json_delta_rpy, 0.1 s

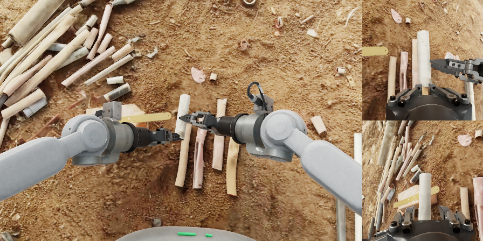R 475 52 205, 25 68 -69, 0 -71 -71, 48. L 431 75 193, 28 -62 -73, -1 -77 64, 12. Camera 125 35 1239, 32 3 -95, 11 -99 0

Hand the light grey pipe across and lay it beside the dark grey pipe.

{"right": {"position": {"x": 0.7, "y": 0.8, "z": -2.4}, "grip": 0.46}, "left": {"grip": 0.00}}
